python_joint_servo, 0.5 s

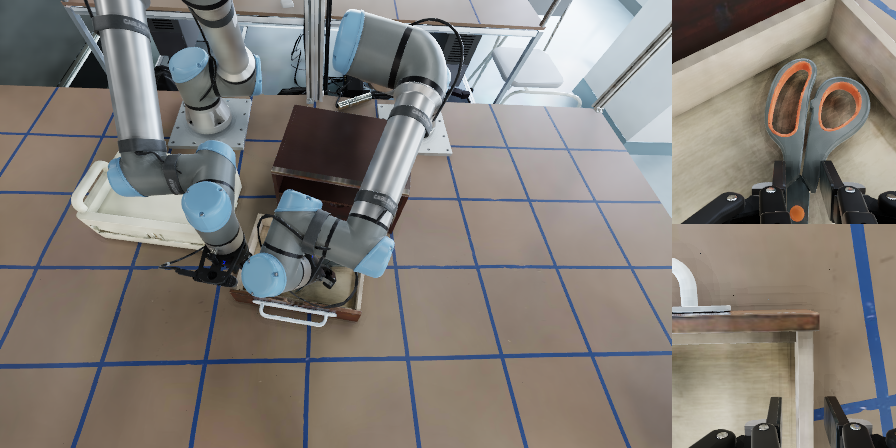R joints 96 -65 102 -129 -90 17, 580 -179 55, 0 0 -100, -18 -98 0, 31. L joints -114 -142 -57 -103 100 -166, 563 30 42, -41 36 -84, 67 75 0, 27. Camera 876 8 809, -50 7 -86, 3 100 6
right.servo_j([1.677, -1.130, 1.781, -2.245, -1.579, 0.299])
right.gripper.move(0.031)
left.servo_j([-1.990, -2.470, -0.988, -1.795, 1.751, -2.895])
left.gripper.move(0.027)

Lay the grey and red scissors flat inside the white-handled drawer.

left.servo_j([-1.991, -2.483, -0.990, -1.790, 1.747, -2.894])
left.gripper.move(0.044)
